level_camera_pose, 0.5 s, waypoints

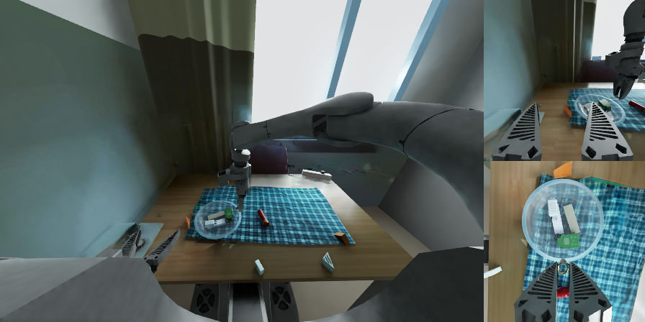R -5 503 493, 0 100 1, -12 -1 99, 26. L -274 421 294, -2 24 97, 100 0 3, 118. Base. Camera 586, 0 45 89, 100 -1 0
R499626373500600501488499599026 L431605323498524597600500503118 B500500500

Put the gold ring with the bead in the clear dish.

R476631367499600501479499598021
